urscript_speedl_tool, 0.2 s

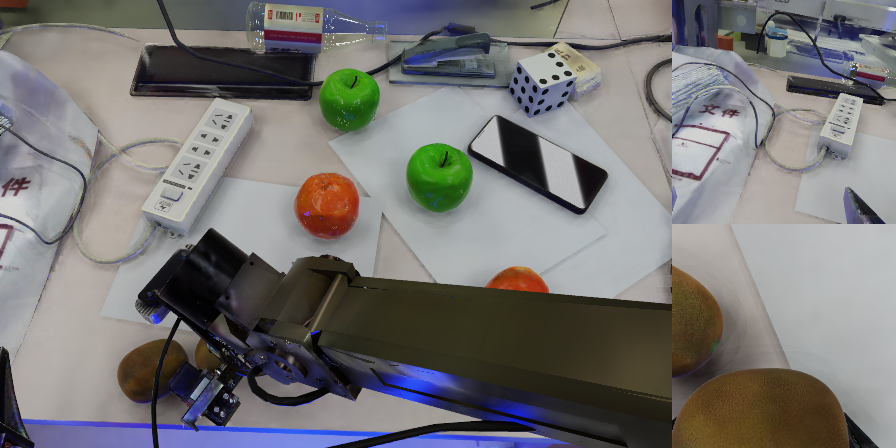R -105 560 194, -37 90 24, 54 -1 84, 67. L -308 440 138, -5 12 99, 99 -10 6, 84. Camera 602, 0 85 52, 100 0 0

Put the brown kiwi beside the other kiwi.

speedl(in_tool([-0.014, -0.003, 0.028, 0.00, 0.00, 0.00]), a=5) # right
rq_move(112) # right
speedl(in_tool([0.000, 0.000, 0.000, 0.00, 0.00, 0.00]), a=5) # left
rq_move(0) # left
